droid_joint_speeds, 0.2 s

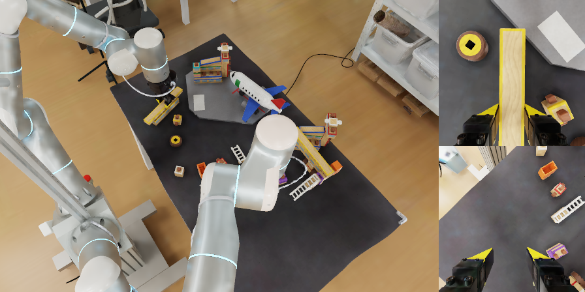R joints -4 -18 30 112 -47 7 -88, 534 -334 217, 0 0 -100, 70 71 0, 46. L joints -39 -37 50 113 26 49 -36, 492 272 59, 1 0 -100, 34 -94 0, 31. Camera 181 -611 1260, 28 41 -87, 83 -56 0

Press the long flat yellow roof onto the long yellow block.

[0.00, 0.00, 0.00, 0.00, 0.00, 0.00, 0.00, 0.45, 0.00, -0.02, 0.00, -0.01, 0.00, -0.01, -0.01, 1.00]
